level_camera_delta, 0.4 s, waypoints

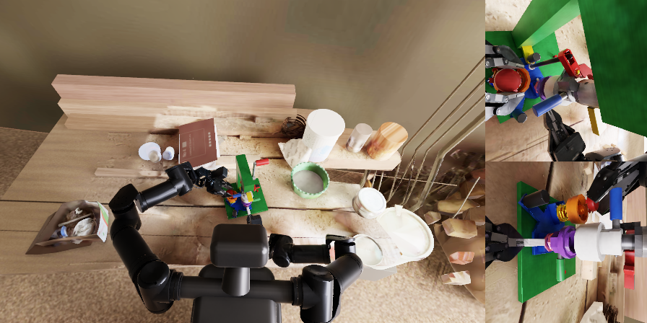R 62 1242 491, -20 47 86, 97 0 23, 0. L -43 1152 593, 71 70 -5, -7 0 -100, 35. Camera 1276, 2 83 56, 100 -2 0

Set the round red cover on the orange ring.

R499501496500500501500 L510503501499503500486
